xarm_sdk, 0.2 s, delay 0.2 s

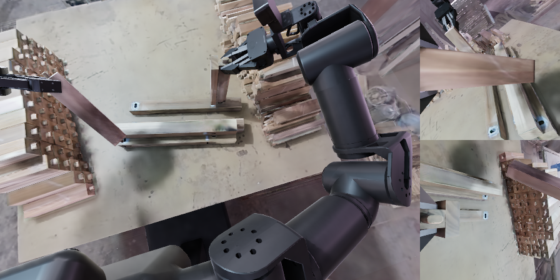R 457 -342 281, 19 79 -59, 97 -24 0, 22. L 473 85 337, 0 -81 -58, 63 45 -63, 45. Camera 149 -201 725, 24 -8 -97, -27 -96 1
right.set_servo_cartesian([456.7, -342.0, 281.4, 179.8, -53.9, 76.5])
right.set_gripper_position(172)
left.set_servo_cartesian([472.6, 85.2, 337.5, -132.9, 30.9, 154.3])
left.set_gripper_position(357)

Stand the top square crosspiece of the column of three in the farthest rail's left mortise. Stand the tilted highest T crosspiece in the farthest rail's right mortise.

right.set_servo_cartesian([456.8, -341.9, 281.4, 179.7, -53.9, 76.6])
right.set_gripper_position(0)
left.set_servo_cartesian([487.9, 63.5, 335.3, -137.9, 36.5, 144.1])
left.set_gripper_position(0)
